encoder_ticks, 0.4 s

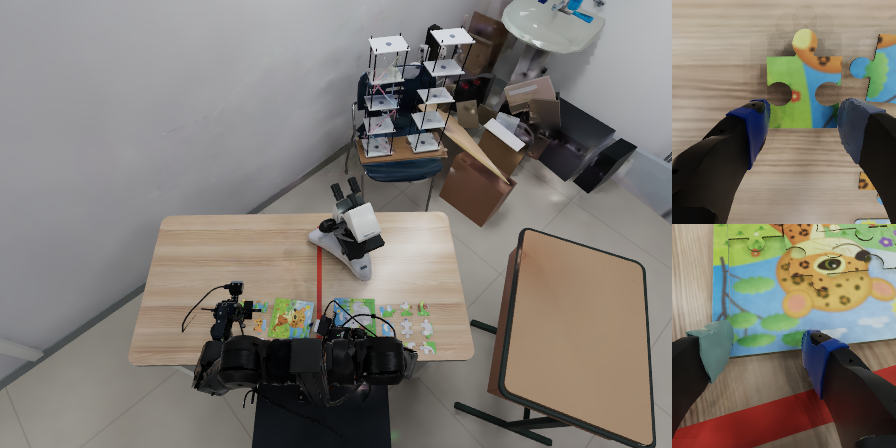R joints 11 24 -67 58 7 15 28, 179 41 15, 25 84 -49, 96 -28 1, 40. L joints -2 -35 8 78 -34 1 51, 258 281 29, 34 0 -94, -2 -100 0, 38. Camera -155 -47 1329, 51 -1 -86, 0 -100 1
2178,2317,1290,2711,2129,2218,2362,40,2028,1653,2142,2935,1657,2065,2627,38

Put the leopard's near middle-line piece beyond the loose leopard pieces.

2171,2328,1282,2701,2123,2219,2326,40,2000,1664,2149,2882,1664,2056,2606,33
